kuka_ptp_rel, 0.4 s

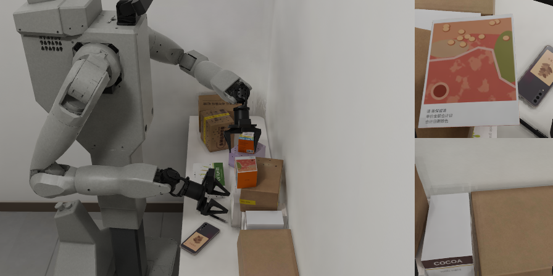R joints 31 -4 -4 126 -5 -26 0, 443 -256 273, 93 -1 -36, -1 -100 -1, 89. L joints 41 40 -58 -111 25 53 40, 491 -41 347, 8 -63 -77, -99 -15 2, 89. Camera 505 -1542 1421, -8 82 -56, 100 10 0

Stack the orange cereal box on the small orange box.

L: PTP_REL {A1 0.23, A2 -0.07, A3 -0.68, A4 0.26, A5 0.54, A6 -0.39, A7 -1.23}
L: GRIP(90.0)
